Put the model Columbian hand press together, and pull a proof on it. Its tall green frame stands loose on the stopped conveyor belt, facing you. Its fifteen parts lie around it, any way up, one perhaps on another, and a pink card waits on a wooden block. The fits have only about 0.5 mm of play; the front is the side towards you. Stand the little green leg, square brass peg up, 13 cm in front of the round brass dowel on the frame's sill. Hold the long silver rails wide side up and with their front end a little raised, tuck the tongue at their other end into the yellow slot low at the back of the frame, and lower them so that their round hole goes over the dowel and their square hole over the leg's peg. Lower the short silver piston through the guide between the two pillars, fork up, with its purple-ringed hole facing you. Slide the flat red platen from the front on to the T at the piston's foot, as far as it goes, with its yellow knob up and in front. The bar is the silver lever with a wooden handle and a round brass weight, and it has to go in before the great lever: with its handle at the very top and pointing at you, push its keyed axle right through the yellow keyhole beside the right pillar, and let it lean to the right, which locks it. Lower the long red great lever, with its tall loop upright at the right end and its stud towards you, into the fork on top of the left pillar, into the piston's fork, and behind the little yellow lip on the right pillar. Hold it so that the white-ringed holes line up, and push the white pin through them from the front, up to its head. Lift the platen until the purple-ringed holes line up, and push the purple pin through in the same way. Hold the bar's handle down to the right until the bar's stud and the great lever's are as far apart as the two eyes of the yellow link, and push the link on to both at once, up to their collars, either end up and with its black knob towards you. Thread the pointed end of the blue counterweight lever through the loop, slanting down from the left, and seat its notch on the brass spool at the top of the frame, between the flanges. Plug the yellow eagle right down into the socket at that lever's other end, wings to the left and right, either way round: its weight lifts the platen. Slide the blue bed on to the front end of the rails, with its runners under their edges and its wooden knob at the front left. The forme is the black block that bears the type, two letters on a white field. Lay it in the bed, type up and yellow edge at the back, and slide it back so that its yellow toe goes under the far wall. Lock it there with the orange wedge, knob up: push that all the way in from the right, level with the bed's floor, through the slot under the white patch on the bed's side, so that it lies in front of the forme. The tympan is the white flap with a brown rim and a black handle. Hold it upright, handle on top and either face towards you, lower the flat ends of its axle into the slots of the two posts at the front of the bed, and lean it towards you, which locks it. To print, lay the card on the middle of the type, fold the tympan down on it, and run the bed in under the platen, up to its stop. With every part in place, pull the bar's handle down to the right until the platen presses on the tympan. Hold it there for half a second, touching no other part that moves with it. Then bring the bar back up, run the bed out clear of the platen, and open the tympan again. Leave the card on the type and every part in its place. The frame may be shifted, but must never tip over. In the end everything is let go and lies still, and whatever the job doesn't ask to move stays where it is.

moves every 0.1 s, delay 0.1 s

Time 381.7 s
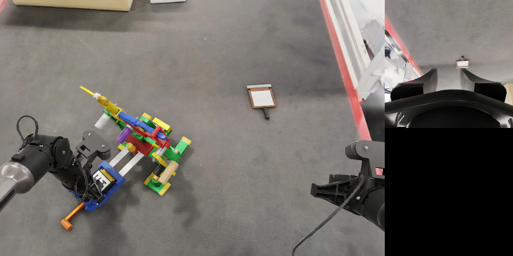C556 R573644313501579561400499504033 L436686326505599512423497564060

L483515479488499504490
L483515479488499504490
L483515479488499504490
L483511482489500505509
L483508485490500505500
L483506486490500506500
L484503486490500506500
L485500487490499506500
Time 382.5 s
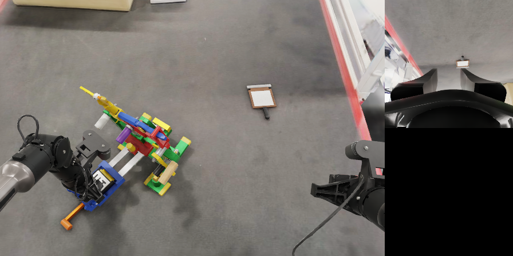C556 R573644313501579561400499504033 L436686327505599511424496565061

L486499486489499505500
L487498486489499505500
L487498486489499505500
L487499486490499505500
L487499486490499505500
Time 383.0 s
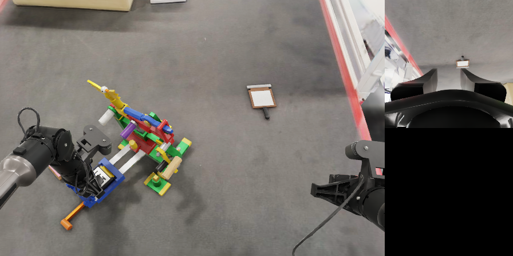C556 R573644313501579561400499504033 L436683328503599510424496565061

L488499486490499505500
L488499486489499505500
L488500486489499506500
L488500486489499506500
L488503484488499505500
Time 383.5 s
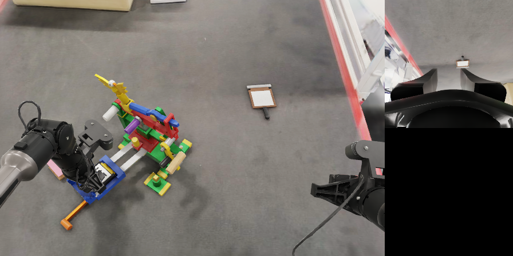C556 R573644313501579561400499504033 L437680329502600509424496565061

L489505482487499504500
L488506481487499504500
L488507481488499504500
L488508481488499504500
L488508480488499504500
L488508481488499504500
L488508481488499504500
L488508480488499504500
L488508481488499504500
L486511481489499504500
L484513481489498503500
L485513482490498503500
L486512483491498502500
L486508483491499503500
L487505483491500503500
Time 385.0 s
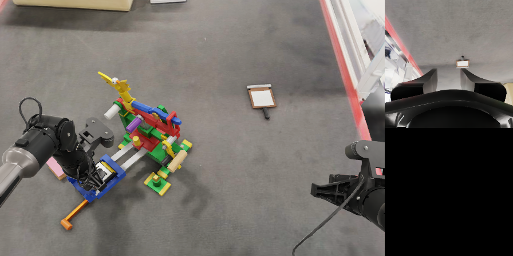C556 R573644313501579561400499504033 L437679330502600508424496565061

L487505483491499503500
L487505484491499503500
L487505484491499503500
L487505484491499503500
L487505484491499503500
L487505484491499503500
L487505484491499503500
L487506484491499503500
L487506484491499503500
L487505484491499503500
L487505484491499503500
L487506484491499503500
L487506484491499503500
L487505484491499503500
L487506484491499503500
L487506484491499503500
L487506484491499503500
L487506484491499503500
L487506484491499503500
L487505484491499503500
L487506484491499503500
L487506484491499503500
L487505484491499503500
L487506484491499503500
L487506484491499503500
L487506484491499503500
L487506484491499503500
L487505484491499503500
L487506484491499503500
L486505485492500504500
L485505487493500504500
L486503488494500503500
L488501490495500503500
L489500490495500503500
L489500492496500502500
L490500493497500502500
L491499494497500502500
L492499496498500502500
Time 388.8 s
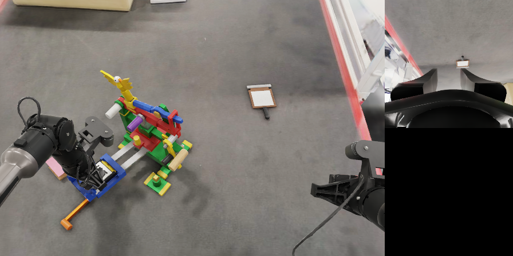C556 R573644313501579561400499504033 L438678330503600509424496565061

L493499497498500501500
L493499497499500501500
L494500498
L495501499499500501500
L495500500
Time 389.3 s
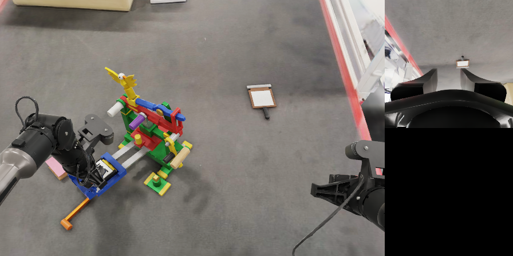C556 R573644313501579561400499504033 L438677331504599511424495565061

L495500501500500501500
L496500501
L497501499499500501500
L498503497497500501500
L498503497
L498502497
L498502497
L497502497
L497502497
L497502497
L498502497
L498502497
L498502497
L499502498
L499502498
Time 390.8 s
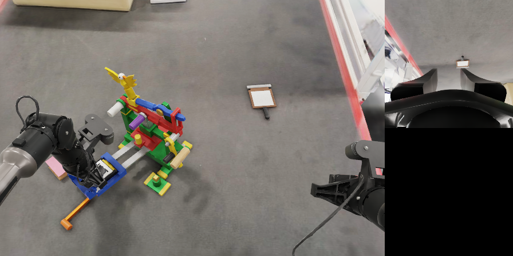C556 R573644313501579561400499504033 L438677331504599511424496565061

L499502498
L499502498
L499501498
L499501498
L499501498
L499501498
L499501498
L499501498
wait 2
L501498497
L503496495499501500500
L504497493
L504497490498499500500
L506498490499498500500
L508498491500497500500
L509499490499496499500
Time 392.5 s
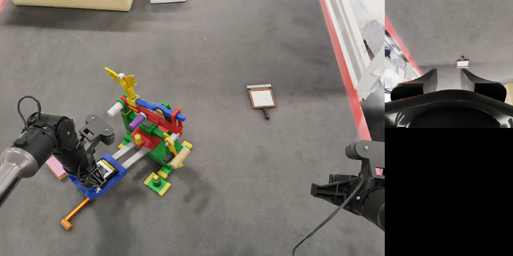C556 R573644313501579561400499504033 L439677330502599511423495564061

L510499489500496499500
L511499490500496499500
L513499491500496499500
L514498492500497499500
L515499491499496498500
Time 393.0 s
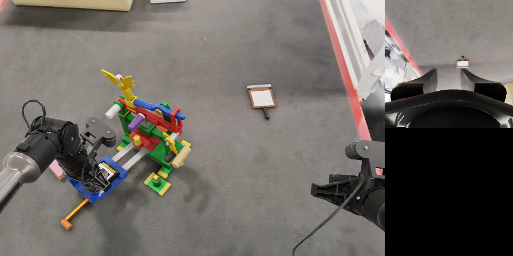C556 R573644313501579561400499504033 L440677328500599511420494559061

L515498493500495498500
L515497496501495498500
L512497498501497498500
L510497498501498498500
L509497499
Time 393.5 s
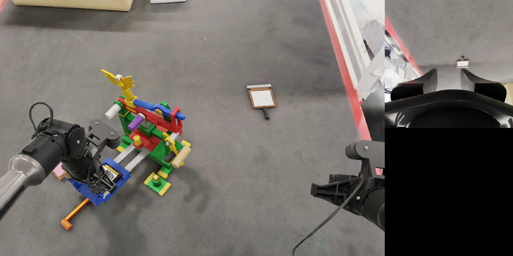C556 R573644313501579561400499504033 L442677327499600510417494556061

L509497499
L508497499
L508497499501499497500
L508497500
L506497500
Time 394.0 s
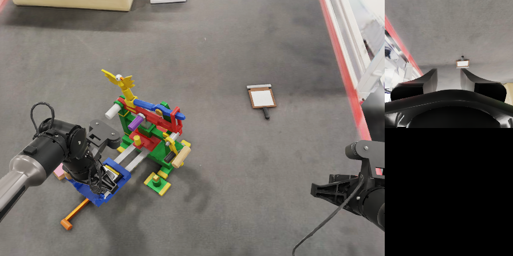C556 R573644313501579561400499504033 L443677326499600510416494555061

L505497501
L504498501
L503498501
L502497502
L499496504502501500507
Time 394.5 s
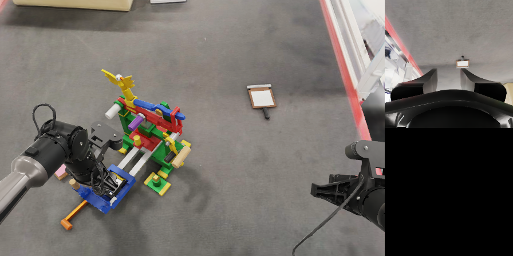C556 R573644313501579561400499504033 L445677325501600509416496554059

L498497504
L498498504502501501507
L498498503
L498498503501500501507
L498499502
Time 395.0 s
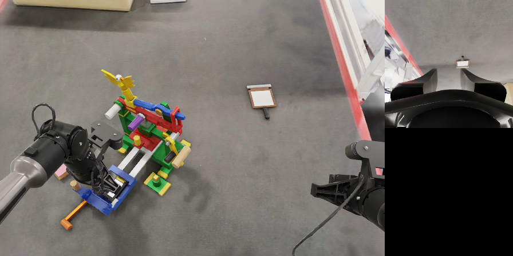C556 R573644313501579561400499504033 L445676326501599510416496554055

L498499501500500500507
hold
L499501500500500500507
hold
L500501499500500500507
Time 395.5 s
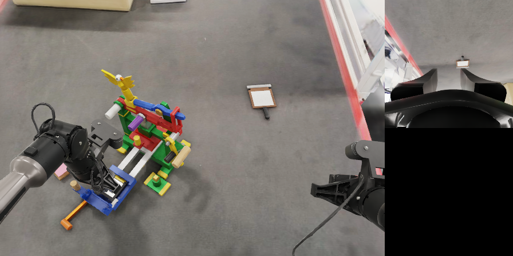C556 R573644313501579561400499504033 L444676326501599511416495555051

hold
L500501500500500500507
hold
L500500499500500500507
hold
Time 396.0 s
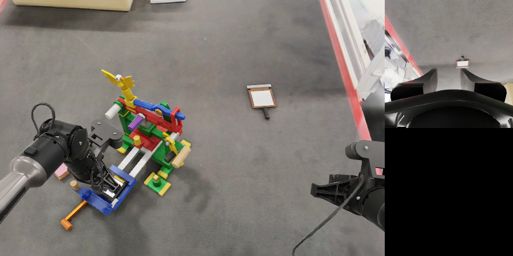C556 R573644313501579561400499504033 L445676326501599511416495555046

L500501499499500500507
hold
L500501499499500500507
hold
L500501499499500500507
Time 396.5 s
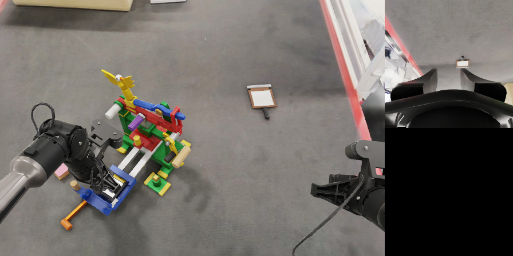C556 R573644313501579561400499504033 L445676326501599511416495555042

hold
L500501499500500500507
L500501500
L500501500500500500507
hold
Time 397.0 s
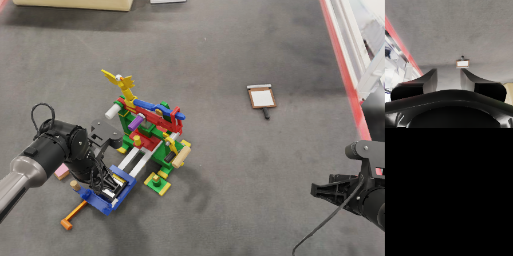C556 R573644313501579561400499504033 L445676326501599511416495555038

L500500500500500500507
hold
L500500500500500500507
hold
L500500500500500500507
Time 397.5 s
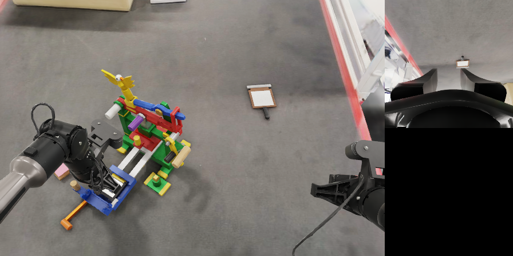C556 R573644313501579561400499504033 L445676326501599511416495555033

hold
L500500500500500500507
hold
L500500500500500500507
hold
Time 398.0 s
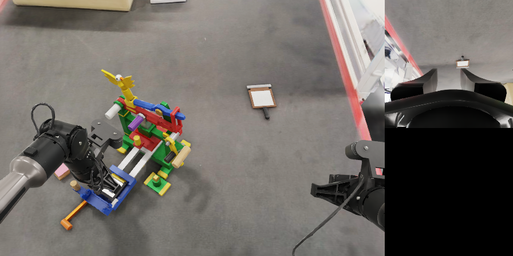C556 R573644313501579561400499504033 L445676326501599511416495555029

hold
L500500500500500500514
hold
L500500500500500500494
L500500500500500500494
